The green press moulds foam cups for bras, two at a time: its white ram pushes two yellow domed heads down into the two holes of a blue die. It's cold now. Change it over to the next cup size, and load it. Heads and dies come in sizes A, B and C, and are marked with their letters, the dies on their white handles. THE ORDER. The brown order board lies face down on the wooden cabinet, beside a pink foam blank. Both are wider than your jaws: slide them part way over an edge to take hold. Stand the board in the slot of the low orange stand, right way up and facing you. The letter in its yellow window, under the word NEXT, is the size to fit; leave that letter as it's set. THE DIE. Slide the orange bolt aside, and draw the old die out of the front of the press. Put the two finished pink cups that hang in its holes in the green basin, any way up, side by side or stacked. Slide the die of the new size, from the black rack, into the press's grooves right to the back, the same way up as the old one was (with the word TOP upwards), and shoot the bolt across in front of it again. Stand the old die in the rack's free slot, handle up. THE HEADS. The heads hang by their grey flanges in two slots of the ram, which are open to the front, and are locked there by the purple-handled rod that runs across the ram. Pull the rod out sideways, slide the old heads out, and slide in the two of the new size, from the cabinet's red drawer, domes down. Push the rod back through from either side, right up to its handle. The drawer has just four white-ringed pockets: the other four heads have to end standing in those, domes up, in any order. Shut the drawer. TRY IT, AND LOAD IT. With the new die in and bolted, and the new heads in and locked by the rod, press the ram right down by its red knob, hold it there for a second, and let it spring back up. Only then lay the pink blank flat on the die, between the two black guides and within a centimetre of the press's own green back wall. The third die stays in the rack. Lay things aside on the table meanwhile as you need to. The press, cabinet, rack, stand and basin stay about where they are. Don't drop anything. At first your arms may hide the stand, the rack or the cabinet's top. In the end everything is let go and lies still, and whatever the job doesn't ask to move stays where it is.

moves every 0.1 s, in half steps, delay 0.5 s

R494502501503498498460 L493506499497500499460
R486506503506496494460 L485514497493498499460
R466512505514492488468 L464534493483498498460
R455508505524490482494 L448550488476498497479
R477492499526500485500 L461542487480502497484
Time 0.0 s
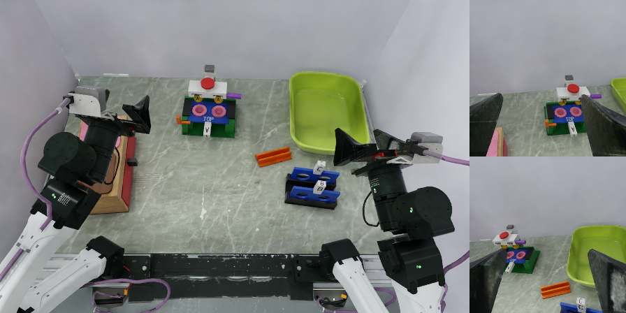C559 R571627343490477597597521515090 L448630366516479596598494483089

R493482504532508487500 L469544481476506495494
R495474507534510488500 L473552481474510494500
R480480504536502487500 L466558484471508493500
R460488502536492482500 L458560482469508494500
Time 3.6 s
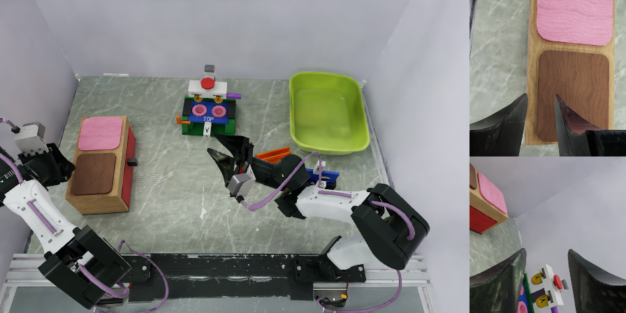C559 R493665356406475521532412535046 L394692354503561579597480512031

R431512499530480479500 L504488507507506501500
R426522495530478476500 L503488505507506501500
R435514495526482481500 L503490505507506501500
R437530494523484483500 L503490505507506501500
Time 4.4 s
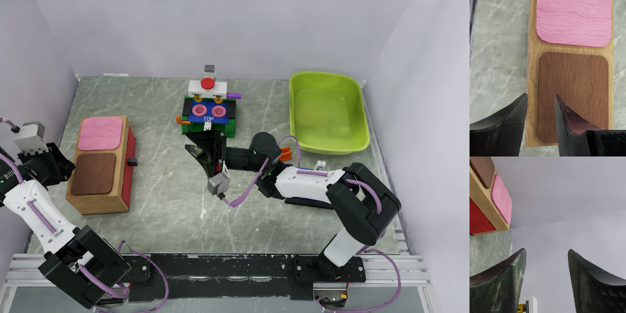C559 R475670360400492499508401510046 L394692355503560580597481511031

R462510494511496503500 L503490505505504502500
R465498494511496508500 L503490505504504500500
R468486495513498511500 L503490505505504502500
R472478499513498511500 L503490505505504502500
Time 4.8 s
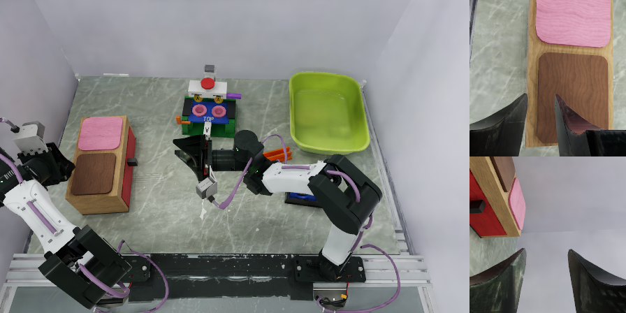C559 R469680359400500495500400506046 L394692355503560580598481511031

R475472500513500511500 L503490505505504502500
R476470502511500512500 L503490505505504502500
R476472502511500512500 L503490505504504500500
R476478502510500510500 L502492503504504500500
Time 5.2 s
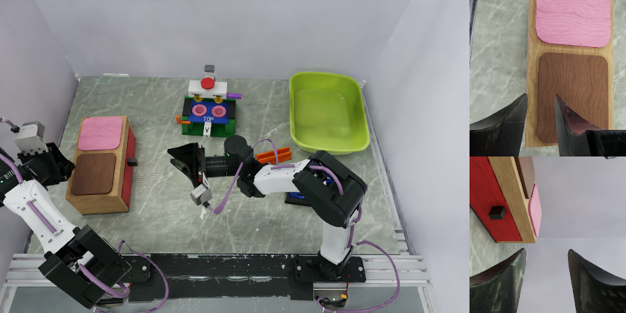C559 R465688358400505492495400507046 L394692355503560580598481511031

R478476501510500510500 L502494503
R479470500510500510500 L501494502
R482464501511500512500 L498494501
R485462502511502512500 L498496501
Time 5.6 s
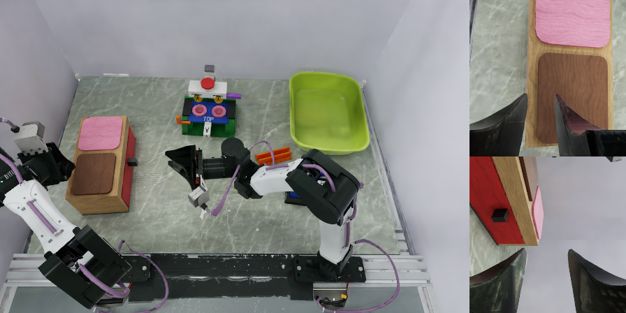C559 R463691358400504492495400506046 L394692355504559580598480510031

R485462502510502510500 L498494501
R485464502509500511500 L498496501
R484466500508500510500 L498496501
R485466502508500510500 L498496501
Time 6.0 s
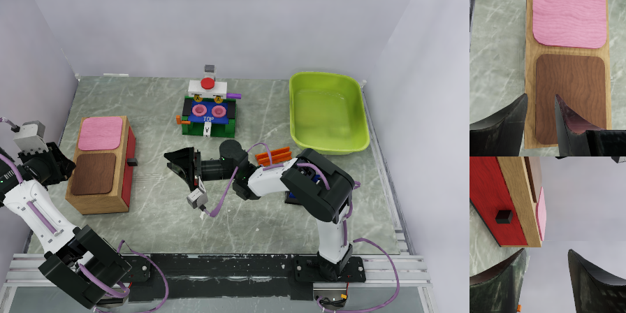C559 R462693358400504491495400506046 L395691355505559581598480509031

R487466501508500510500 L498496501
R487466501508500510500 L498496501
R487466501508500510500 L498496501
R487466501508500510500 L498496501
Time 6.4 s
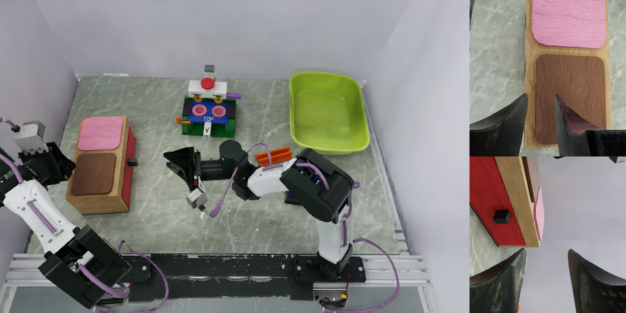C559 R462692358400504492496400505046 L395691355505558581598480508031

R487466501508500510500 L498496501
R487470501507500508500 L498496501
R491480500505500504500 L498496501
R496492500 L498496501
L498496501
hold
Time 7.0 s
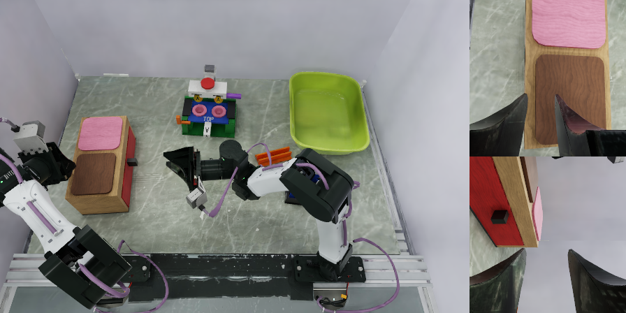C559 R461691358400502492498400503046 L395691355505558581598480508031

L498502501
L498506501
L501522502
L503534501
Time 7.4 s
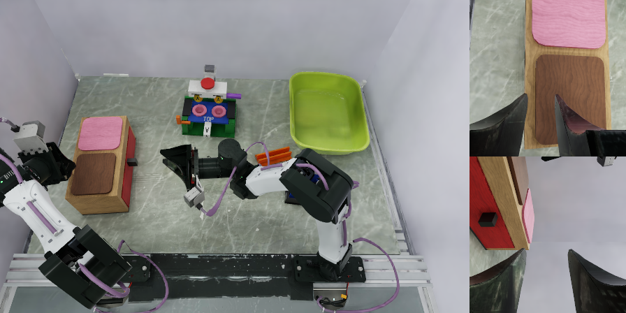C559 R460688358400500491500400501046 L395691355505558581598480508031

L506538499
L508536498
L507528501
L507528501
L509530500
L506526499
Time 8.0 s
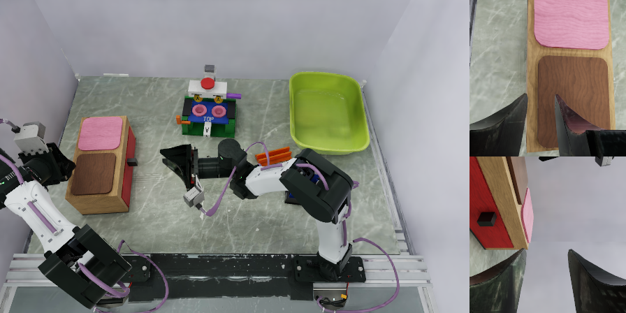C559 R460688358400500492500400501046 L394693355505558582598481508031

L506526499
L508526498
L508524498
L508520498
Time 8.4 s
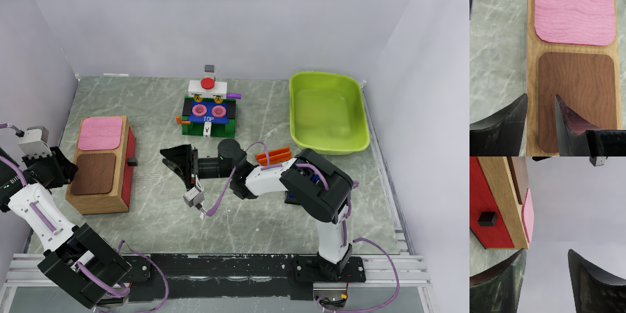C559 R460688358400500492500400501046 L394696355505558582598481508031

L508512498
L508512498
L510514497
L510514497
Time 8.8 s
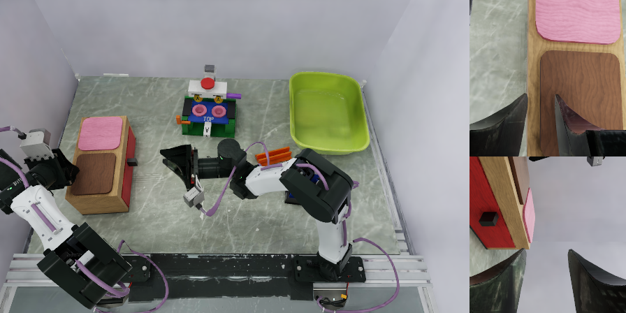C559 R460688358400500492499400501046 L394699356504557582598481508031

L510514497
L511514496
L511514496
L511514496
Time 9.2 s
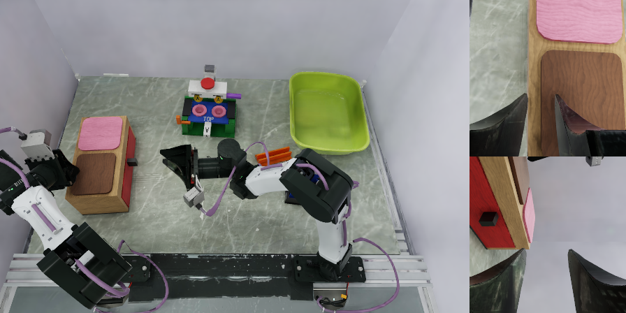C559 R460688358400500492499400501046 L394699356504557582598482508031

L510514494
L510514494
L509512495
L507510496
L507512496
L507510496
L505510497
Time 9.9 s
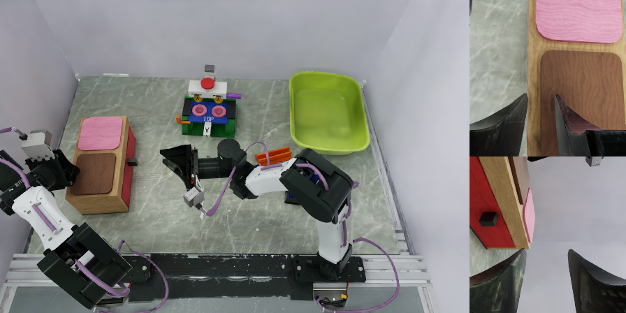C559 R460688358400500492499400501046 L394700356504557582598482508031

L505510497
L505510497
L505510497
L505510497
L504510495
L504510495
R497506499 L507510496
R494514501 L511510496
R486536499 L521510497
R477560499 L528510496
R466578501 L535510497
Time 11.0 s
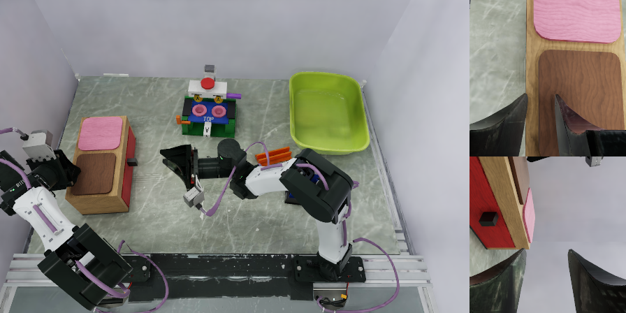C559 R460688358400500492499400501046 L395700356504557582598482507031

R462580501 L532510496495494498500
R471548502501504502500 L523512496495492498500
R470522503503504505500 L521510497495492498500
R470508503504504507500 L520510498495492498500
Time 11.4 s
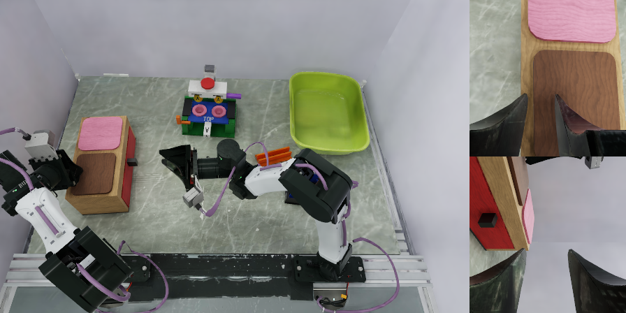C559 R459689357400500491500400501046 L397700356506556583598481506031

R472508504503504505500 L517510497495492498500
R474518503 L516512496495492498500
R479522503 L511510496495490498500
R480520504 L511510496495492498500
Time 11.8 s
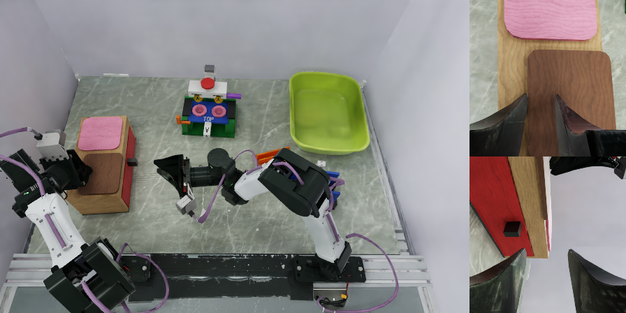C559 R454701357400503491497400503046 L403700356507556583598481504031

R480522504 L510510497495492498500
R489526504 L503510496495492498500
R488530502 L503510498496492500500
R486534503495502496500 L505510497496492500500
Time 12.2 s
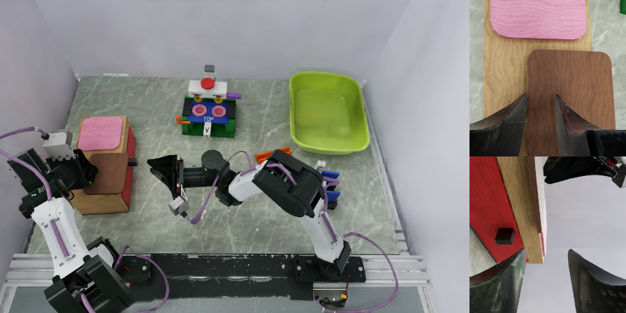C559 R449699356400500491500400501046 L407700357507556583598481504031

R486534503495500496500 L508510498496492500500
R488534502494500494500 L503510496496492500500
R495534503494502494500 L498510497496492500500
R497532502494502494500 L494510497496492500500
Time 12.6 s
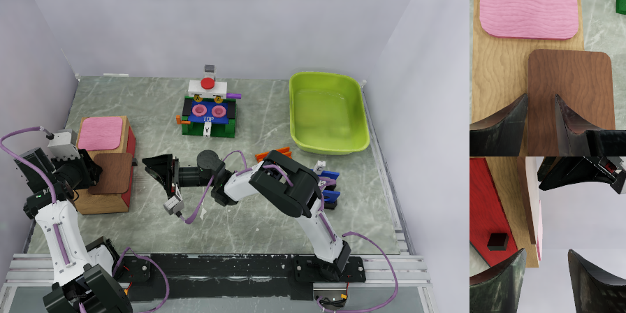C559 R446698357400498492502400499046 L410700357507556582598481505031

R498530501494502494500 L494510497496492500500
R498532501494500494500 L494510497496494500500
R499532503494500494500 L494510497496494500500
R499530503496500493500 L494510497496494500500
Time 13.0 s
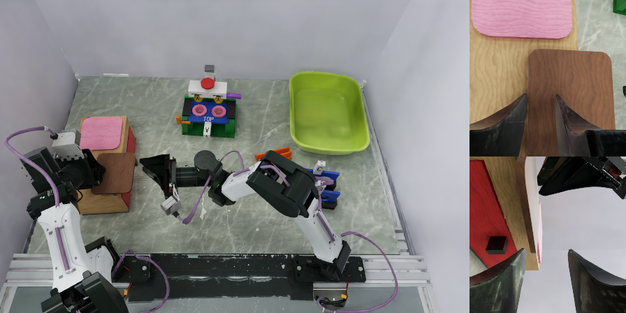C559 R444698357400497492503400499046 L412700357507556582598481505031

R499532503494500494500 L494510497496494500500
R499532503494500494500 L494510497496494500500
R499528503497500495500 L494510497496494500500
R499530503497500495500 L494510497496494500500
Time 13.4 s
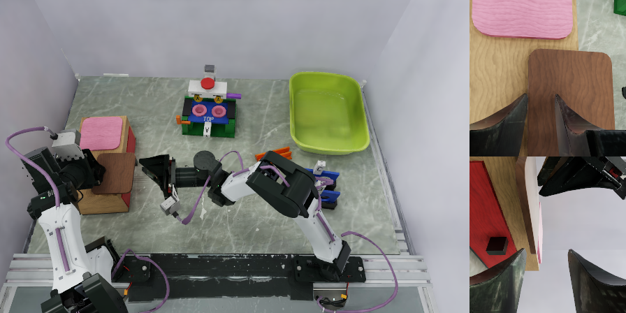C559 R444699356400498492502400499046 L412700357506556582598480506031

R499530503495500496500 L494510497
R501530502495500496500 L494510497
R501530502495500496500 L494510497
R501530502497500495500 L496510497
R501530502497500495500 L496508497
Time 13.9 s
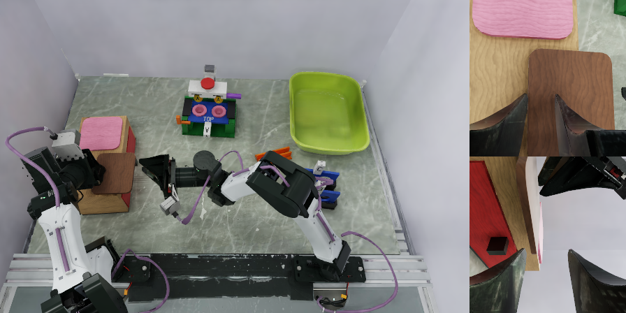C559 R444699356400498492502400499046 L412700357506556582598480506031

R501530502495500496500 L496508497
R501530502495500496500 L496506497
R501530502495500496500 L496506497
R501530502497500495500 L496504497
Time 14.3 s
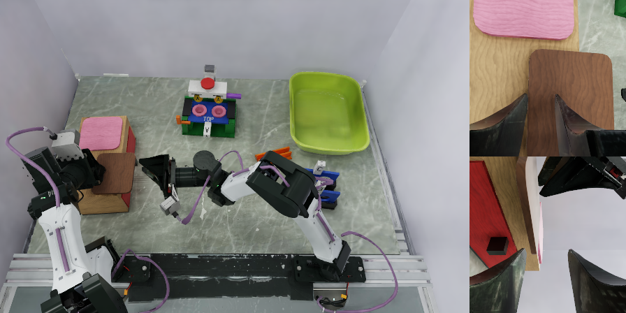C559 R444699357400498492502400499046 L412700357506556582598480507031

R501530502497500495500 L495504496
R501526502 L496504497
R501520502 L496504497
R501518502 L498506497
R501518502 L496504497
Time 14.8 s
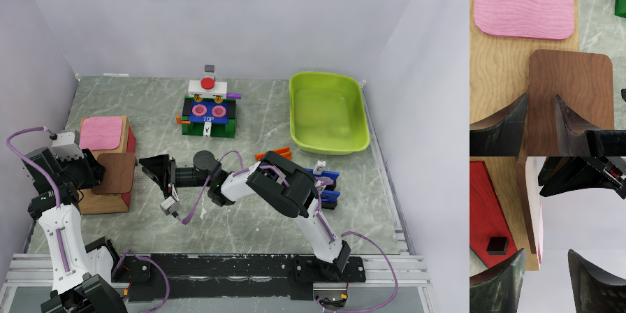C559 R444699357400498492502400499046 L412700357505556583598480507031

R501512502 L496504497
R501506502 L496506497
L495504496
L496504497
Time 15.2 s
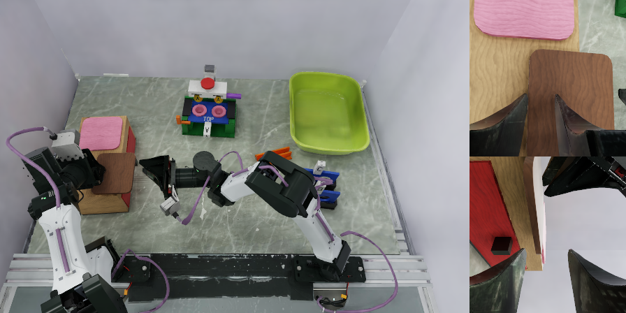C559 R444701357400499492501400500046 L412700357505556583598480507031

R497500499 L497500495500500504500
R495502498 L497494495503500505500
R484502495500502500500 L498478492509500509500
R472502490 L500464491516500512500
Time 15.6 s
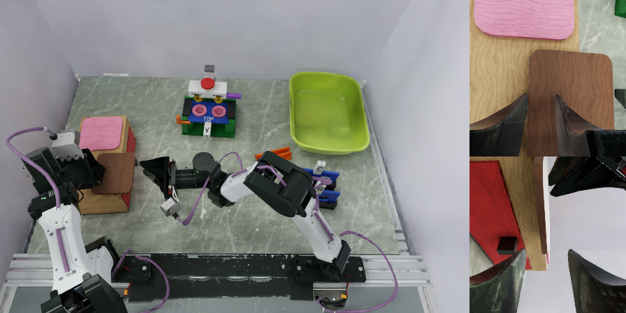C559 R444702357400500492500400501046 L412700357505556583598480507031

R461504487 L504446486523502517500
R457504485 L505434484527502519500
R469504490 L504448486519504514500
R476506497 L504460482514502513500
R479506500499506498500 L504468482510504510500
R479506503 L507466480511504512500
R481506499 L506466483511504512500
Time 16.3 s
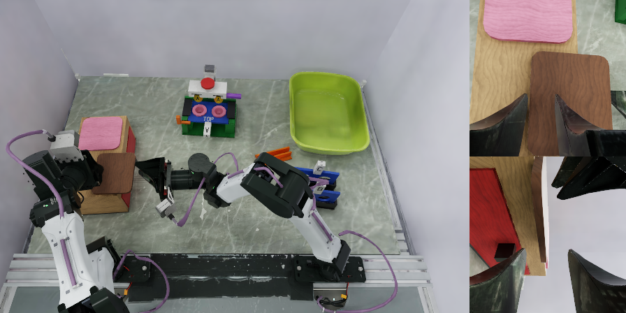C559 R439702355400499491501400500046 L412694355500548588599486507031

R482504496 L509468483510506510500
R483502498 L507472484507506508500
R483502498 L507472484508506507500
R483502498 L510468485509508509500
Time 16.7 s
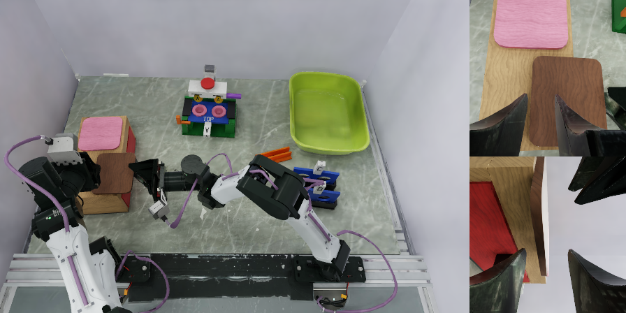C559 R436702355400499492501400500046 L412690353497542590599491508031

R487504498 L513468490508510507500
R489504497 L515470494508510507500
R490502499 L516472496507510505500
R492500498 L514470497507510505500
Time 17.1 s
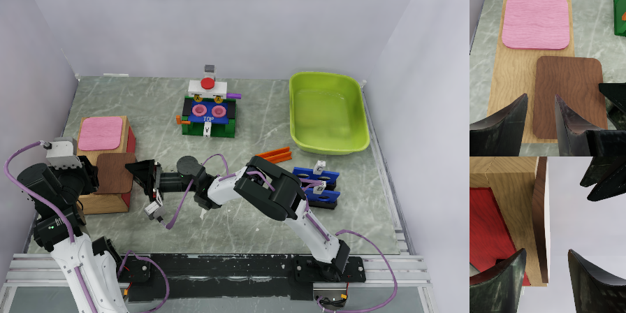C559 R433703355400500493500400500046 L411687350493539592599495509031

R494500497 L512472498507510505500
R495500496 L513472499506510503500
R495500496 L512472500506510503500
R495500496 L512472500506510503500
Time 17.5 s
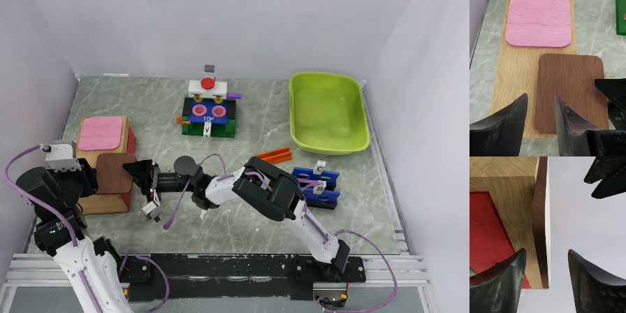C559 R432703355400500493500400500046 L411687349492538592599496510031

R496500497 L512470500507510505500
L512470500507510505500
L512470500507510505500
L512470500506510503500
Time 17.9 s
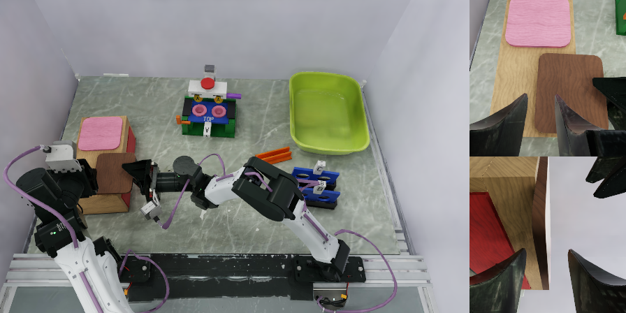C559 R431703355400500494500400501046 L411687349492537592599497510031

L512472500506510503500
L512472500506508503500
L512470500507510505500
L512470500507510505500
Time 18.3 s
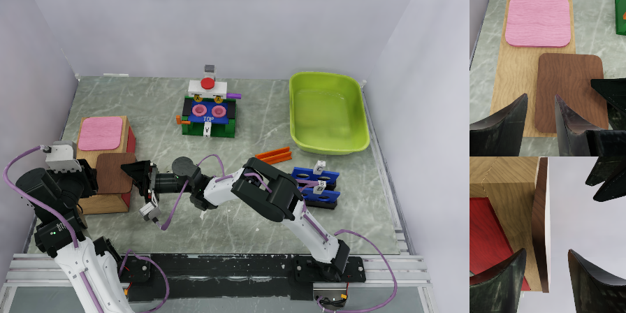C559 R431703354400500494500400501046 L411687349493537593600497509031

L512470500507510505500
L512470500506508503500
L512470500506508503500
L510472501506508503500
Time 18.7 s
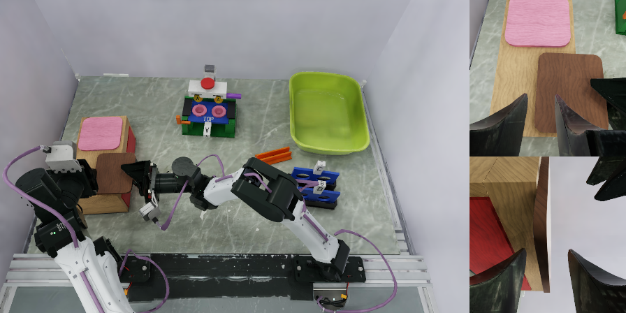C559 R431703354400500494500400501046 L411687349493537593600497509031

L510472501506508503500
L510472501506506503500
L507474501506506503500
L507474501506506503500
L507474501506506503500
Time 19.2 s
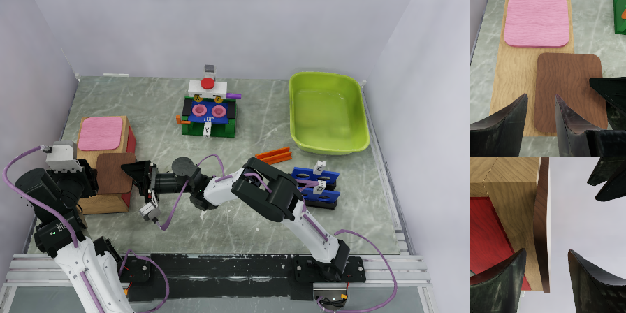C559 R431703354400500494500400501046 L412687348494537593600497508031

L507474501506506503500
L507474501506506503500
L505476502506504503500
L505480502505504504500
L505482502504504503500
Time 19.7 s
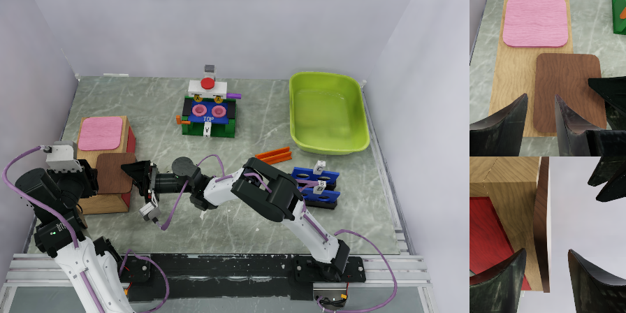C559 R431703354400500494500400501046 L412686349494537593600496508031

L505482502505504504500
L504482500505504504500
L505482502504504503500
L505482502504504503500
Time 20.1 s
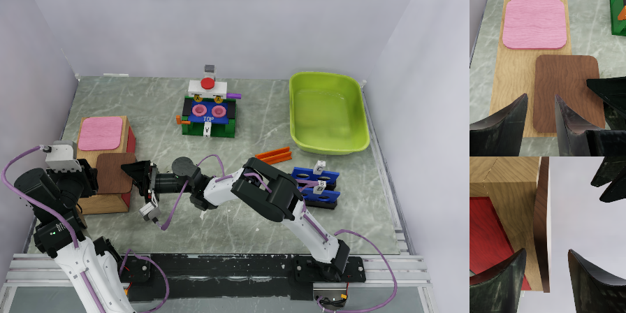C559 R431703354400500494500400501046 L412685349495536593600497507031

L505482502504504503500
L505482502504504503500
L505482502504504503500
L505482502504504503500
R502496499498500501460 L505482502504504503500
R503492501498500501460 L505484502
R512480500500500500467 L504492500
R521472500497500499493
R547458499497498499493
R571448497499498498493
R571446497
R578442500
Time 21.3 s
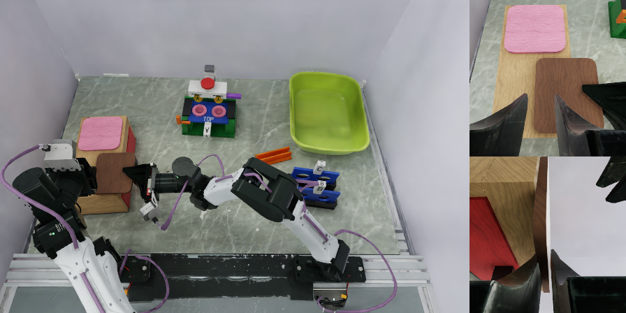C559 R431703354400500494500400500008 L412683349495534594600498506031

R581444498501496506493
R594448489501494506493
R571446488503494510493
R572434490506496510493
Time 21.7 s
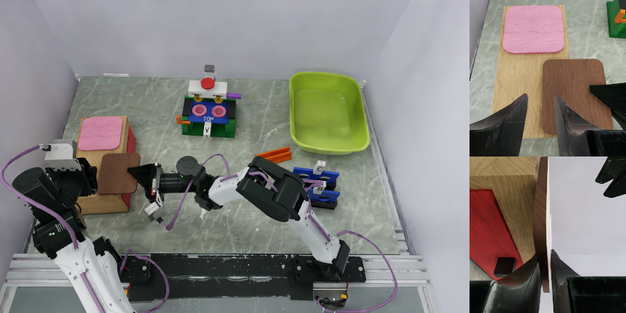C559 R436702354400502495498400502008 L413683349496534594600498505031

R574430489505498509493
R582438487504498507493
R583438488498502501493
R583450497493508492493
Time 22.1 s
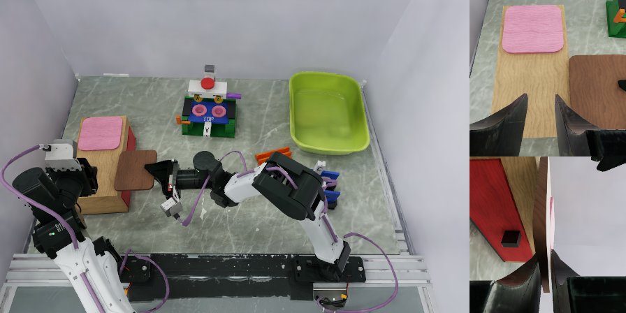C559 R448701356400506496494400504008 L413683349496534594600498505031

R583468497486514483493
R579480498482518476493
R578494500477522471493
R579508506474526466493
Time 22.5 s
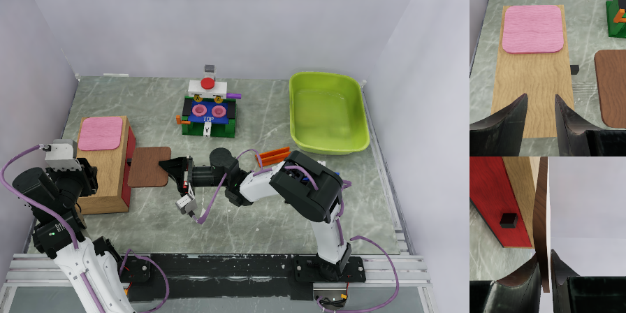C559 R458696357400505498494400504008 L413683349496534594600498505031

R583522509472528463493
R585528510470530462493
R587526509470530462493
R585518510471530464493
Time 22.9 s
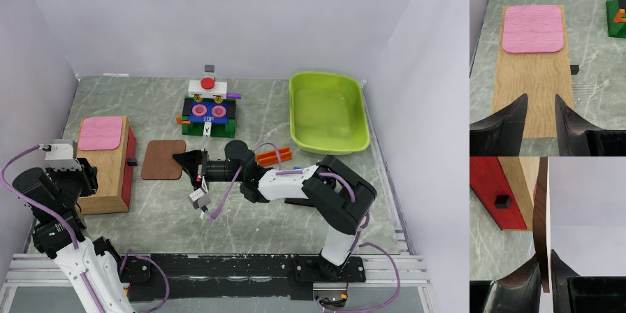C559 R468688357401511504490401509008 L413683349496534594600498505031

R584504511473530467493
R579490511474530469493
R578488509475528471493
R580490508475530471493
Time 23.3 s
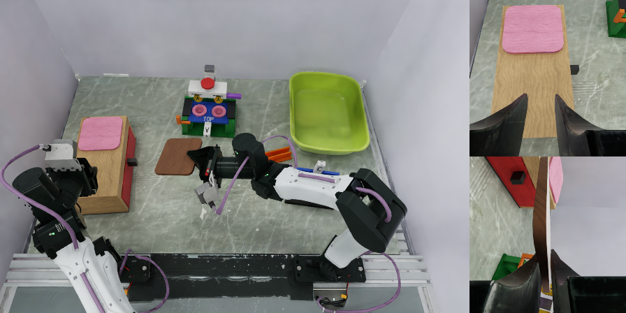C559 R479687359405527514476405521008 L413683349496534594600498505031

R585496510474530469493
R588500511473532467493
R592502518472532465493
R594504521472534465493
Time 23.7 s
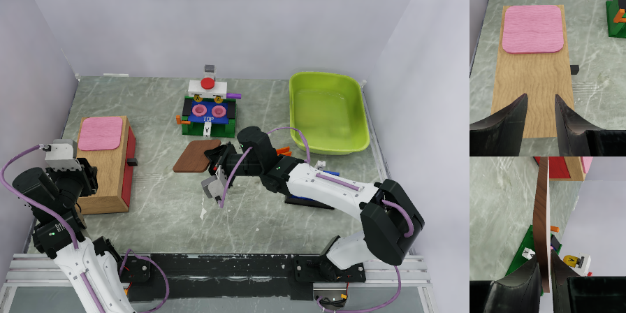C559 R491688362415547524463415537008 L413683349496534594600498505031

R597512526469534465493
R598526528467536461493
R600536527463536459493
R601534526462536457493
